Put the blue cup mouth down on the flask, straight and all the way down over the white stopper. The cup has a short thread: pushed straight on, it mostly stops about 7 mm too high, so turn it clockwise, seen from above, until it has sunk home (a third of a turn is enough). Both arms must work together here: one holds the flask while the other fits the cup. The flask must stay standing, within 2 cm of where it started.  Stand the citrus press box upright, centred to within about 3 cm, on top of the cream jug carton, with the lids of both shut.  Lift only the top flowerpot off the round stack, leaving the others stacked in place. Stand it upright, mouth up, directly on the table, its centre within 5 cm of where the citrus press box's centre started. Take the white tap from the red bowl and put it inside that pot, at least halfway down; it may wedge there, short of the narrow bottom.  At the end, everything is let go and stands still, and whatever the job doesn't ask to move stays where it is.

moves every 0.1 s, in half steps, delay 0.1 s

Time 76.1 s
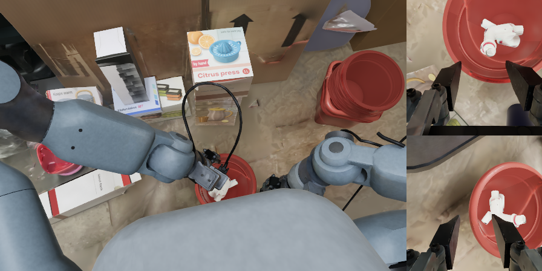C574 R541733272466593485411473536036e642622257 L509735294534594508445527421048e416604296

hold
hold
hold
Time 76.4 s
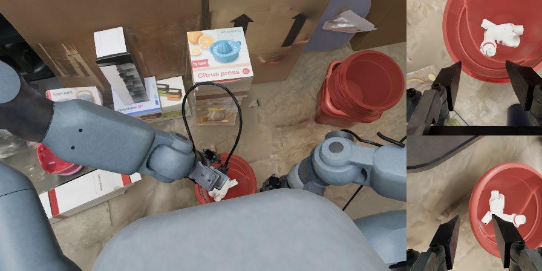C574 R541733272466593485411473536036e642622257 L509735294534594508445527421048e416604296

done
